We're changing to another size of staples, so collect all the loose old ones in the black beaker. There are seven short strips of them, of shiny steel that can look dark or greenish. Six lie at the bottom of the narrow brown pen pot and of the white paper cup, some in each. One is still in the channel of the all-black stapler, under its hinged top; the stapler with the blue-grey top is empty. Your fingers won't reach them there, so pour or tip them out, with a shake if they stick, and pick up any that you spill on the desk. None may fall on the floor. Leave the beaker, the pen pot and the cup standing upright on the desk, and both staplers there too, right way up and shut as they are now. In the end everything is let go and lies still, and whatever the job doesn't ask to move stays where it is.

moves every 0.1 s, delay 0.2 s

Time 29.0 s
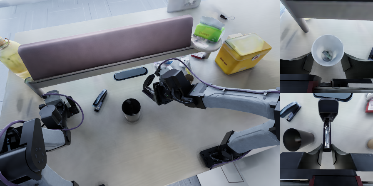C558 R518669347453562562585513552031 L402679345467531589594499535087

R503507529529516505490
R503492527524514508490
R502487523520511510490
R503489518516509509490
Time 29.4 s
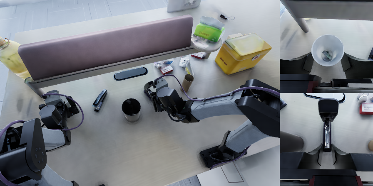C558 R517681350461551576589498546031 L402679345467531589594499535087

R504491513512508507490
R506495510510507506490
R506494509509507506490
R507496508508507505490
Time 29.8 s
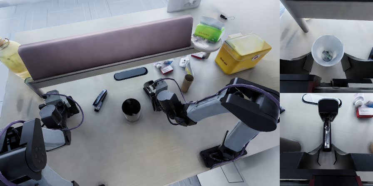C558 R516683353461545580590499544031 L402678345467531589594499535087

R508494507508507504490
R509496506507506503490
R509499505507506503490
R510501505506506503490
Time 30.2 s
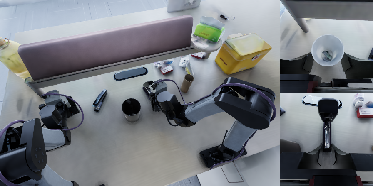C558 R516684353461542582590499544031 L402678345467531589594499535087

R511503504506506502490
R512502503505506501490
R513501502504505500490
R514500501504505500490
